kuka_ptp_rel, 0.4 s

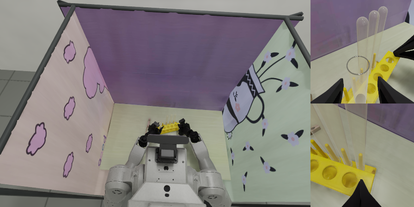R joints 15 -26 12 121 -11 -44 17, 478 -134 107, 67 46 -58, 57 -82 0, 0. L joints -20 14 -17 -126 1 33 17, 446 18 168, 74 -58 -34, -61 -79 1, 45. Camera -85 48 1453, 49 1 -87, 4 -100 1

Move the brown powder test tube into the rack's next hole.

R: PTP_REL {A1 -0.04, A2 -1.30, A3 0.90, A4 -0.49, A5 -1.83, A6 1.05, A7 -1.77}
L: PTP_REL {A1 0.58, A2 -0.38, A3 -0.46, A4 1.56, A5 -0.25, A6 -0.93, A7 -0.19}
L: GRIP(46.4)
